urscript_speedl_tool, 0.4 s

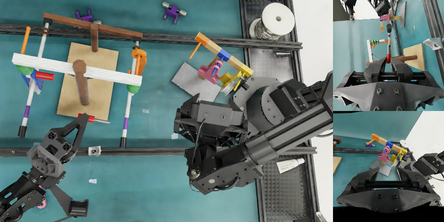R 251 613 172, 31 43 85, 94 -30 -19, 67. L -35 595 107, 59 14 79, -14 99 -7, 12. Camera 758, 22 95 22, 98 -22 0

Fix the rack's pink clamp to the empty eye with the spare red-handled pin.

speedl(in_tool([0.025, -0.045, 0.001, -0.17, -0.20, 0.51]), a=5) # right
rq_move(39) # right
speedl(in_tool([-0.021, -0.022, 0.086, 0.06, -0.01, -0.17]), a=5) # left
rq_move(255) # left
